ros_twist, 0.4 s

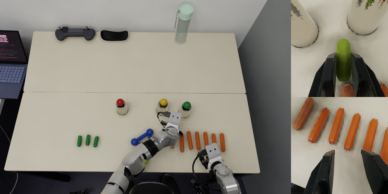R 209 -241 72, 67 22 -71, 30 -95 0, 34. L 359 -132 36, 65 -24 -72, -36 -93 -1, 17. Camera 39 2 1020, 42 -1 -91, -4 -100 -1

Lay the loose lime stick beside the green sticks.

right_twist: {linear: {x: 0.000, y: 0.000, z: 0.000}, angular: {x: 0.00, y: 0.00, z: 0.00}}
right_gripper: {position: 0.034}
left_twist: {linear: {x: 0.001, y: 0.002, z: -0.001}, angular: {x: 0.00, y: -0.01, z: -0.01}}
left_gripper: {position: 0.000}
